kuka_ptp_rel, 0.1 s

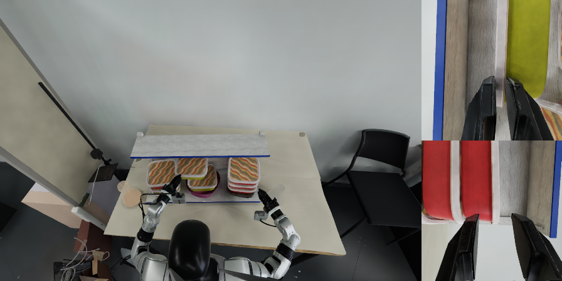R joints -13 -48 -38 15 -32 -61 25, 311 -269 204, 87 50 2, -5 4 100, 29. L joints -29 39 1 -30 40 2 -33, 359 104 249, 89 -47 1, 0 -1 -100, 9. Camera -78 -62 1016, 65 3 -76, 2 -100 -1

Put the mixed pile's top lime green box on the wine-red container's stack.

R: GRIP(29.3)
L: PTP_REL {A1 -0.21, A2 -1.08, A3 -2.11, A4 0.23, A5 1.49, A6 0.92, A7 0.03}
L: GRIP(0.0)
